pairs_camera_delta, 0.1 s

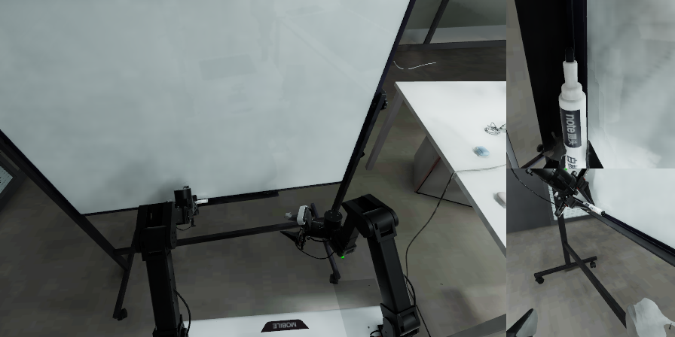R 126 220 993, -93 -10 35, 32 -69 66, 60. L -264 152 1125, -8 -5 100, -13 -99 -6, 15. Camera 872, -3 -68 -73

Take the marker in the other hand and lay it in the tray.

R: position x=+0 y=+0 z=+0 rotation rx=-0.1 ry=+0.1 rz=+0.0 grip=+1 | L: position x=+0 y=+0 z=+0 grip=+14
